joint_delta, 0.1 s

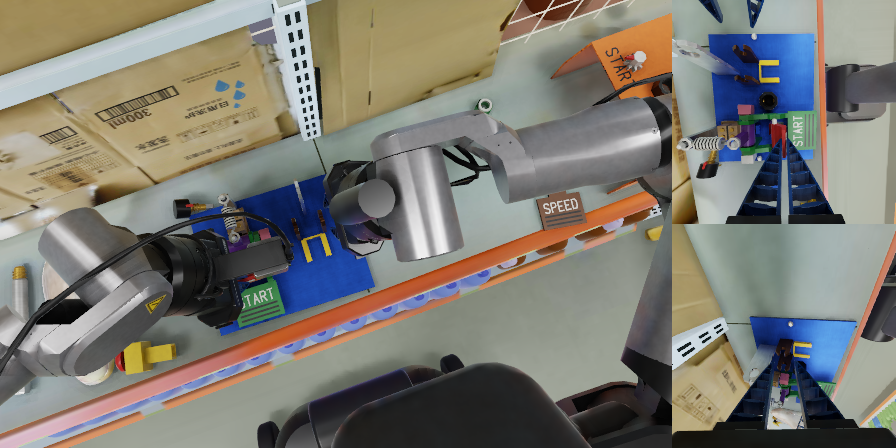R joints -102 -61 81 -120 -89 67 87, 352 -33 93, 20 23 -95, -98 4 -20, 28. L joints -105 77 -92 -120 -65 -58 -58, 308 119 82, -3 -31 -95, -100 2 3, 6. Camera 205 11 846, 18 -6 -98, -33 -94 0

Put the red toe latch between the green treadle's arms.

R500500500500500500500499 L501504498499499498503494
